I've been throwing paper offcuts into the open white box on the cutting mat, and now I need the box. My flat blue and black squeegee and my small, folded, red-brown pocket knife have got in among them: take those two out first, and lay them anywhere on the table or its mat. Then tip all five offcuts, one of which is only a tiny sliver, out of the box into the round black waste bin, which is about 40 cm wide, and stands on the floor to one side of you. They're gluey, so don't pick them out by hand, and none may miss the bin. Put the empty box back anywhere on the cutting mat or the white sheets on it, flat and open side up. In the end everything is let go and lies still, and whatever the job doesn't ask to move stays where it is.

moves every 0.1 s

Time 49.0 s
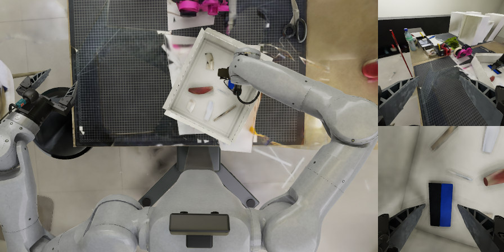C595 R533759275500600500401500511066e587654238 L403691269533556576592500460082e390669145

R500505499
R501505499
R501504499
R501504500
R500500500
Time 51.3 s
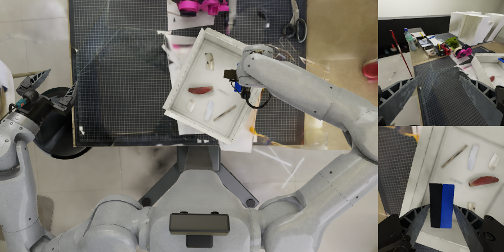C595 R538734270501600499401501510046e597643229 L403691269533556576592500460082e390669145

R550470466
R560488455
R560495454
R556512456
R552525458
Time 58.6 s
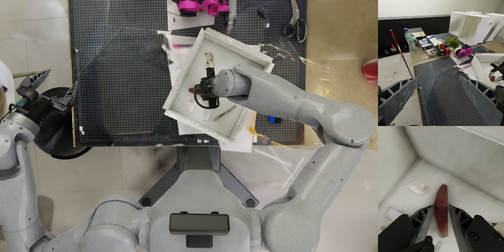C595 R500758262460591497493501600026e590665233 L403691269533556576592500460082e390669145

R499465501
R499446501
R511434506
R524432507
R548451512
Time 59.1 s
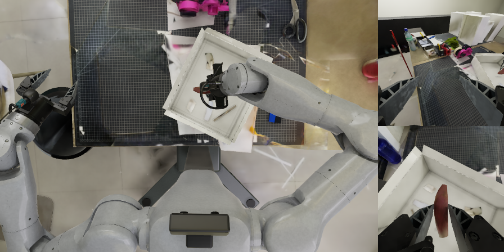C595 R507732262459591495492502600026e598654228 L403691269533556576592500460082e390669145

R565472514
R577491513
R578496513501503500490
R579498513501503500490
R578499512
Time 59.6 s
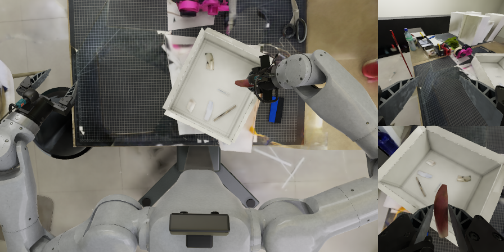C595 R543728268459591496491500600026e612648210 L403691269533556576592500460082e390669145

R578499512
R578499512
R574510512
R570522511
R548545505
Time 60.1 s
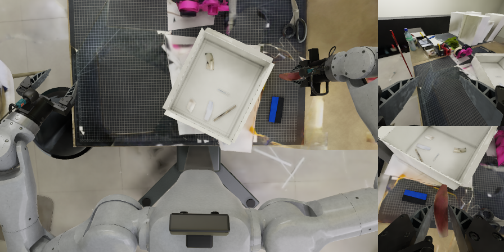C595 R579734274459591499493498600027e615650203 L403691269533556576592500460082e390669145

R527562502
R508558496
R502546496
R498531498
R498523498
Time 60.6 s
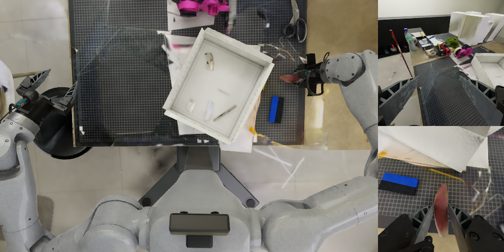C595 R584756274459591498494499600027e612655210 L403691269533556576592500460082e390669145

R498514499
R498509499
R498504500
R498502500
hold
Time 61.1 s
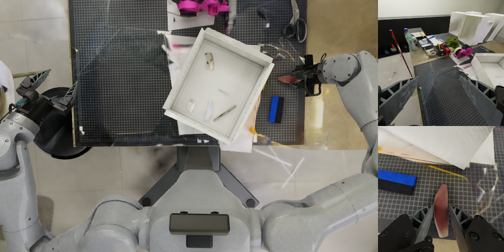C595 R584759273459591498494500600027e611657211 L403691269533556576592500460082e390669145

hold
hold
hold
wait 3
R500500500500500500520 L509500504500503501483
R500500500500500500520 L517499509500506502483
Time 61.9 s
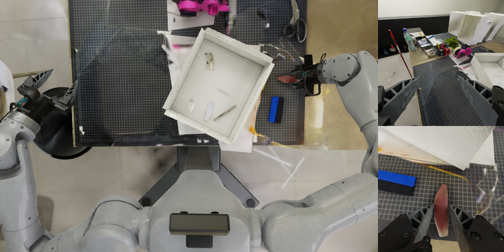C595 R584759273459591498494500600036e611657211 L405691270534557575591501458071e389668147

R500496500500500500517 L540499517501514505490
R500492500 L559499523501520508500
R500477500 L575503520500525509500
R501464500 L582505515500528509500
R501446499 L585511505499528510500
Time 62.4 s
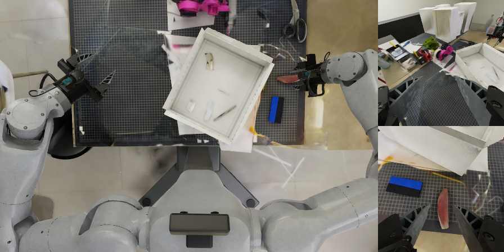C595 R583749272459591496493502600045e614654207 L437692279552562559568512427066e381658168

R501435495 L584515498499528510500
R501445481 L583521486498529510500
R501460468 L580526478497529510500
R502481467 L575530467496529510500
R501493478 L569533460495529510500
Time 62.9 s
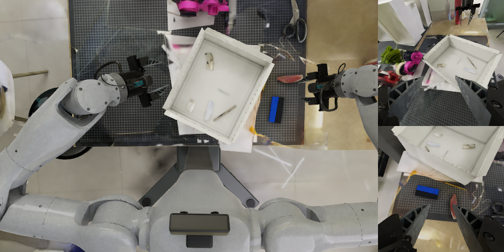C595 R583731260459591497493500600045e619650190 L476703270563573527522517404066e383643198

R501499488 L561537450495529510500
R501499496 L554540444495529511500
L542541437494529511500
L534542434493529511500
L520536441493523510500e537489541
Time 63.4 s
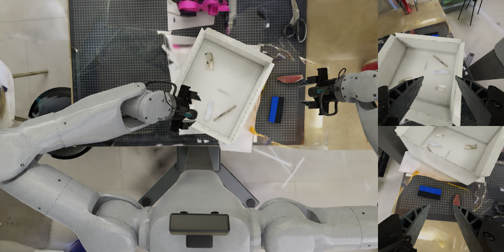C595 R583731258459591497493500600045e620650187 L499723242552585491472507404066e397636223

L511529449494519509500e534489532
L503519468497512506500
L502511481498507503500
L500505491499503501500
L500502496e505494503
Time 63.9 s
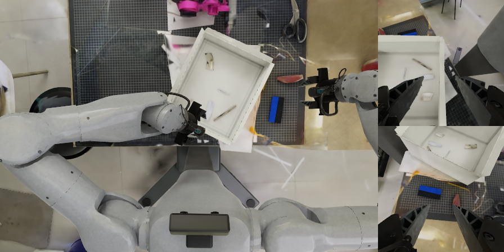C595 R584730258459591497494500600045e620650187 L500730230544588479457500410066e406634231

Le504494502
hold
hold
hold
L501507502500500501488
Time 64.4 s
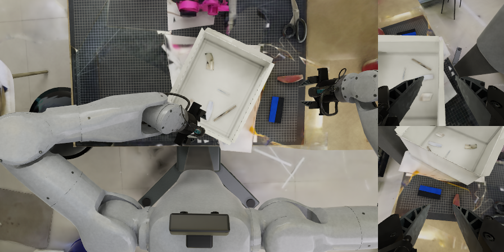C595 R584730258459591498494500600045e620650187 L500730230543588479457500410064e408633232

L502515503500500501488
L501527502500500501493
L500534500e517508514
L499533499e519504514
L497528499
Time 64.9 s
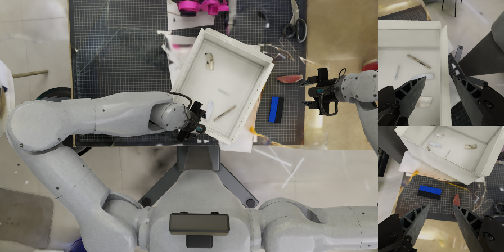C595 R584730258459591498494500600045e620650187 L501743231543588480457500410055e414636237

L498519499
L499512499
L500506500e511493505
L500503500e510491504
L498501502
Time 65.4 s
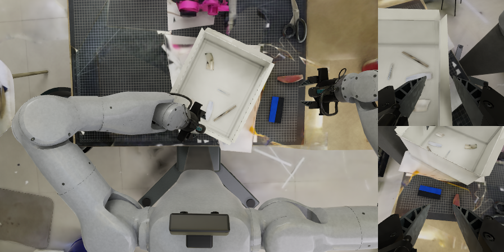C595 R584730258459591498494500600045e620650187 L501747230543588479457500410055e418636239

hold
hold
hold
hold
L500500500500500500460
L500500500500500500460
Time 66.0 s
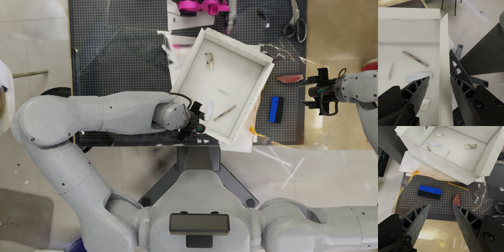C595 R584730258459591498494500600045e620650187 L501747230543588479457500410032e418636239

L500500500500500500460
L500500500500500500477
L500500500500500500493
hold
hold
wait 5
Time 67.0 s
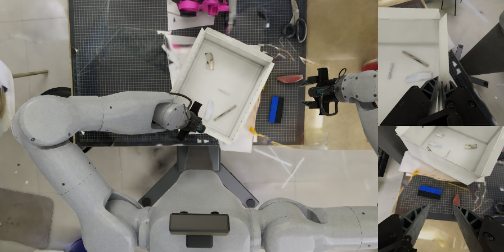C595 R584730258459591498494500600045e620650187 L501747230543588479457500410003e417635238

L497491502500500499497
L494483504
L486463512499495497497
L480448518499491496497
L473442526499484495497e453474449
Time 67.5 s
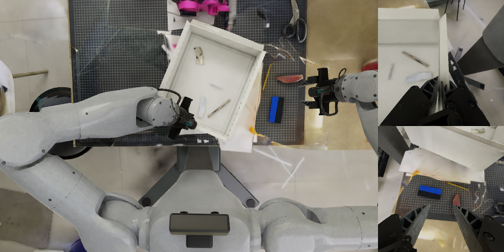C595 R584730258459591498494500600045e620650187 L493732234547586480465497406003e406629228

L469443528499480494497
L465448529499477493497
L466452528499477492497
L464457526498476490497
L463460525498475489497
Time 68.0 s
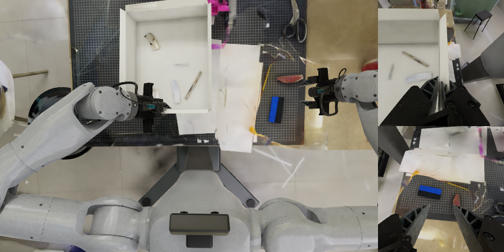C595 R584730258459591498494500600045e620650187 L475709246561579497504493400003e386634197

L461466523498474488497
L461469521498474487497
L463475518498475485497
L464478517499477485497
L472486511499484489497e510533471
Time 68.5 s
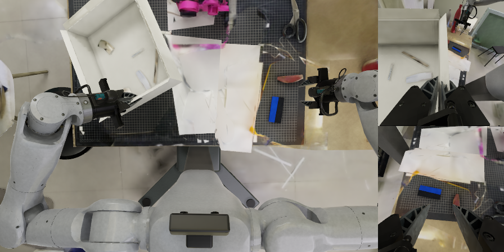C595 R584730258459591498494500600045e620650187 L455698254572566520542482411003e382669171

L481493506499490493497e506511482
L491498502500495497497
L497499501
hold
hold
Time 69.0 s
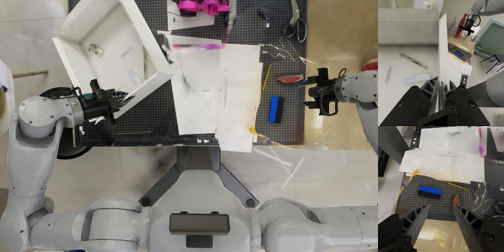C595 R584730258459591498494500600045e620650187 L452697255573563525547479414003e384672167

hold
hold
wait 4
L493498501499498498497
L487497503499495496497
L471496505499487492497
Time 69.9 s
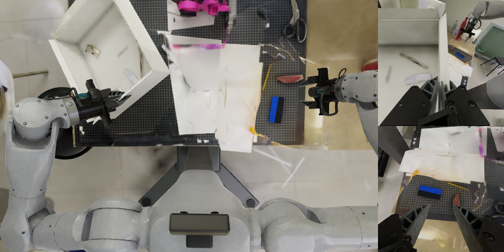C595 R584730258459591498494500600045e620650187 L448696256574560528550477417003e385674164

L460495505498481487497
L448496504499477483497e520519462
L442496501501476482497e522515461
L436501496502475483497
L437502493503475482497
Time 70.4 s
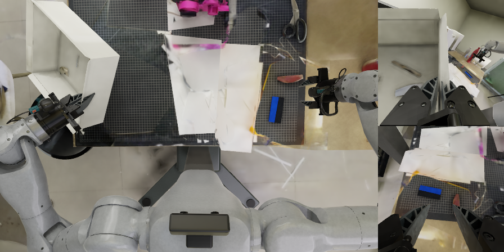C595 R584730258459591498494500600045e620650187 L421694257571538559570461441003e397685147

L438503489506476481497
L439504487508476482497e530516476
L440507484509476482497e531515480
L442510481510477483497
L446511479513478483497
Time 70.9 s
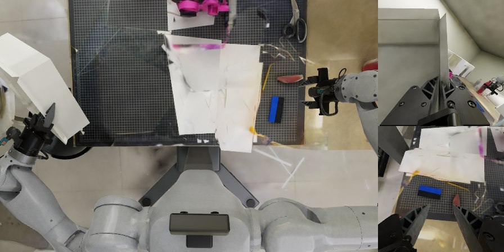C595 R584730258459591498494500600045e620650187 L391697249547507588576446464003e413695138

L449509477515478484497
L452509476516478485497
L454509475517479487497
L459507474518480488497
L463505474518481489497
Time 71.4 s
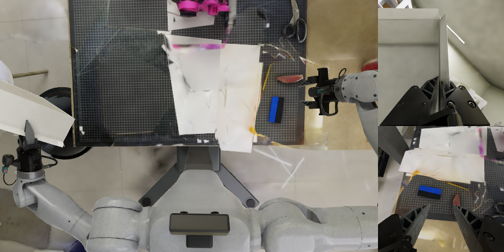C595 R584730258459591498494500600045e620650187 L367702237510473596573437475003e428706140

L468503475518482490497
L471501476518483491497
L475499476518485493497
L478497477518486494497
L481495478518487494497
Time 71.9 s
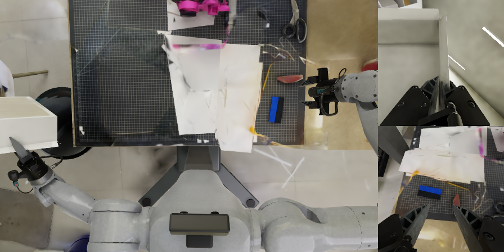C595 R584730258459591498494500600045e620650187 L353702224478446581572435476003e437714149

L483494478517487495497e510508514
L486493478517488496497e508507513
L489494479516489496497
L491492478517489497497
L491491476518489497497
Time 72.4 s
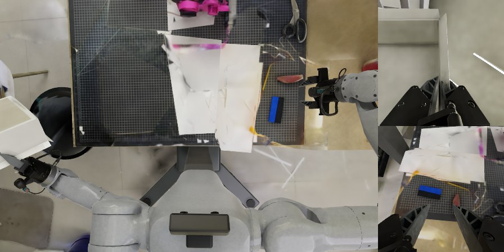C595 R584730258459591498494500600045e620650187 L346698212458428555573437473003e442717157

L493490476518490498497
L495490476518490499497e505504513
L496490477517490499497e504503511
L498491481515492499497
L500492487511495500497
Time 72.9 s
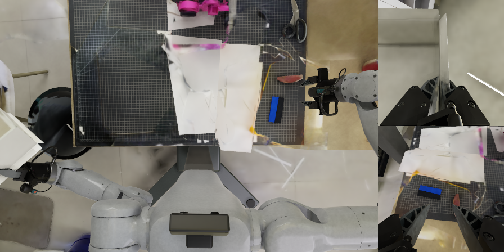C595 R584730258459591498494500600045e620650187 L343694200448418526576443469003e445720164

L501494491508497501497
L501497496504498501497
L501498500e498499497
L501498501e498499495
L502498502
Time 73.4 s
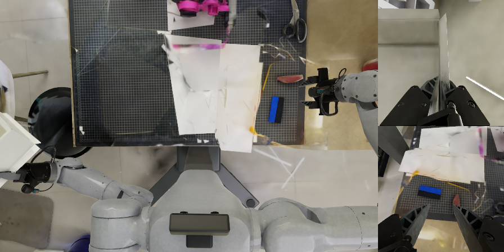C595 R584730258459591498494500600045e620650187 L343694198447417520577444469003e445720165

L502497501
L502497501
L501498501
hold
hold
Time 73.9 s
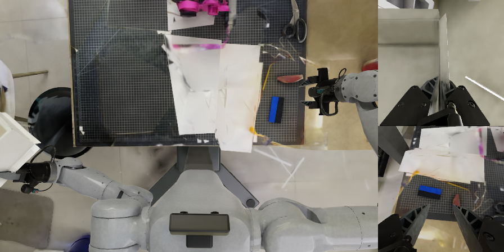C595 R584730258459591498494500600045e620650187 L343693199449417520577445468003e445720164

hold
hold
L503499504496502501497
L506498509493503502497
L514496518484506505497
L521496525477508507497
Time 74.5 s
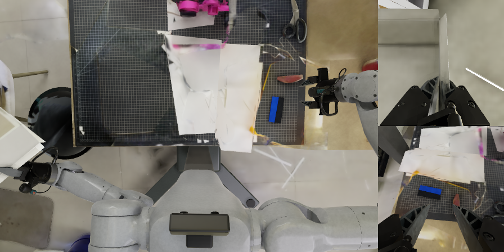C595 R584730258459591498494500600045e620650187 L347692205455419537578444472003e445718158

L528498527473510509497
L532500529471511511497
L535504528471512513497
L536505525472513515497
L536507523474514516497
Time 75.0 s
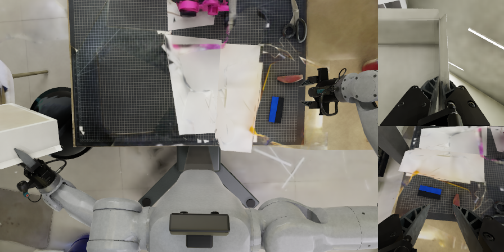C595 R584730258459591498494500600045e620650187 L365694219484442580585451482003e443710140

L536509522474514517497
L537512520475515517497e481471467
L537513517476515518497e478469469
L537516514476516519497
L535516512477516519497
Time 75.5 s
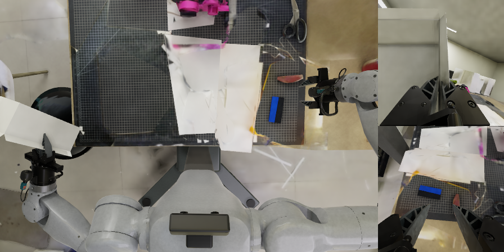C595 R584730258459591498494500600045e620650187 L384702229522483596592470474003e433696127

L534517509478517519497
L534517507479518520497
L532518505480519521497
L530519504481519521497
L529520502482519521497e467465498
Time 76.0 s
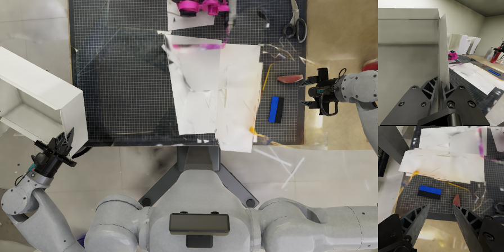C595 R584730258459591498494500600045e620650187 L401712231549531581587489452003e420682122

L528520500483520521497e467467502
L528522497483521521497
L527522497485522520497
L526524496486523520497
L527526495487524521497
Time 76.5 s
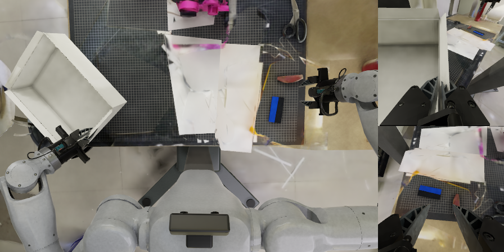C595 R584730258459591498494500600045e620650187 L415725229555571545564499423003e404669128

L529532493489525520497e472493526
L532536491490527518497e473498531
L531533492494523512497
L529530492497519507497
L519525494498513504497
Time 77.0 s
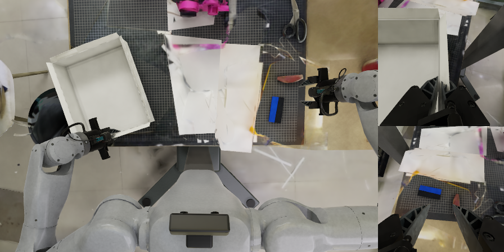C595 R584730258459591498494500600045e620650187 L429742224547587514530499405003e392666140

L512518496499509502497e495507512
L504511500500505501497e500511505
L502506503501503500497
L500503503
L499501502
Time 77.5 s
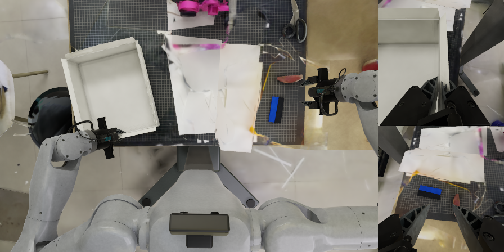C595 R584730258459591498494500600045e620650187 L431746223547588509522499402003e391667144

L499500502
hold
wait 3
L499500501501500500540
L499500501501500500540
L499501500500499500540
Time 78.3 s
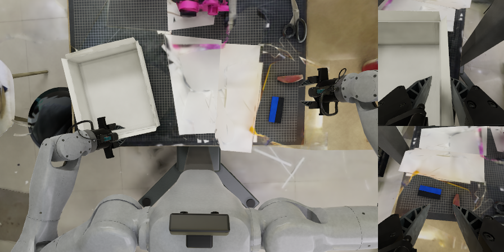C595 R584730258459591498494500600045e620650187 L431746223547588510522500402038e391668144

L500501500500499500528
L500500500500500500514
L500500499500500500505
hold
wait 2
L500496500
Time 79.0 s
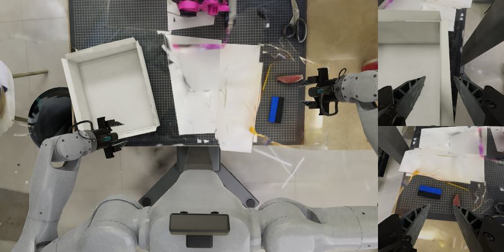C595 R584730258459591498494500600045e620650187 L431746223547588510522500402058e391668143

L499492500
L495476499
L492462498
L489447500
L487439500
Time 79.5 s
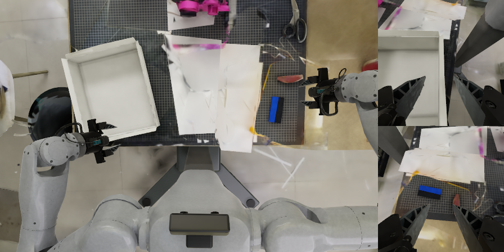C595 R584730258459591498494500600045e620650187 L428729222547588509522498402058e393667140

L488451502
L491466502e497488499
L496483501e497488500
L498496500
hold
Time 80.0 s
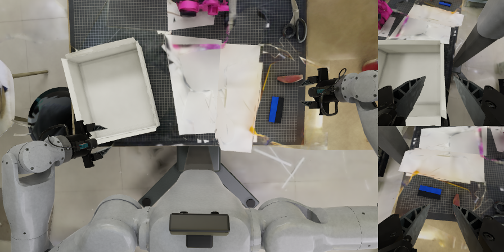C595 R584730258459591498494500600045e620650187 L425717222547588511522500403058e393664139

hold
hold
hold
hold
hold
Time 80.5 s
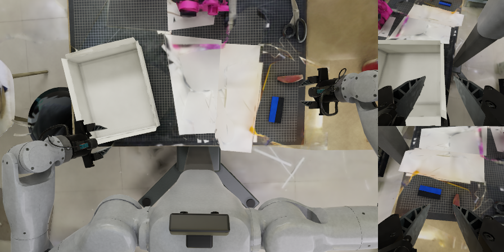C595 R584730258459591498494500600045e620650187 L425717222547588511522500403058e393664139

hold
hold
hold
hold
hold
